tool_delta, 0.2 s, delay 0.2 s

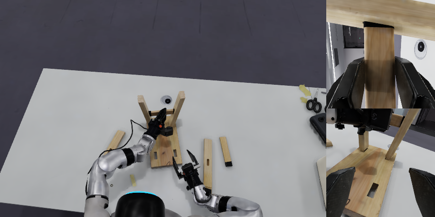R 73 933 312, -38 10 92, 91 -17 39, 58. L 8 909 495, 44 10 90, 2 99 -11, 28. Camera 1043, 0 87 49, 100 0 0

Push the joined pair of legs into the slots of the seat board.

R500500500500500500501 L499507504496500497472
